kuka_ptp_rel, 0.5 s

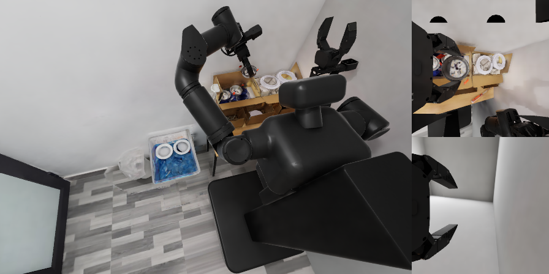R joints 3 -4 -7 -149 -89 0 23, 328 -239 608, 28 11 95, 96 -11 -27, 107. L joints 56 155 70 -85 74 43 -53, 486 -34 291, -1 -48 -88, -100 2 0, 81. Camera -206 369 885, 49 -11 -86, -23 -97 0

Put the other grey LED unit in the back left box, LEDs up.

R: GRIP(106.6)
L: PTP_REL {A1 4.15, A2 7.94, A3 -3.20, A4 6.31, A5 -2.90, A6 1.04, A7 0.79}
L: GRIP(60.0)
